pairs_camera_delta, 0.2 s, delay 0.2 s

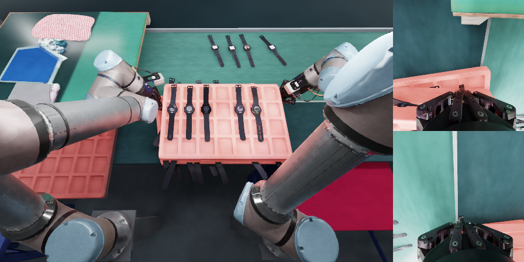R 374 -145 860, -43 37 83, 0 91 -41, 0. L -153 -104 820, 42 37 83, 1 -91 41, 0. Camera 759, 1 -40 -91

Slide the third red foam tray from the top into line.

R: position x=-18 y=-13 z=+4 rotation rx=+0.0 ry=-1.3 rz=-1.1 | L: position x=-7 y=+0 z=-2 rotation rx=+0.2 ry=-0.3 rz=-1.5
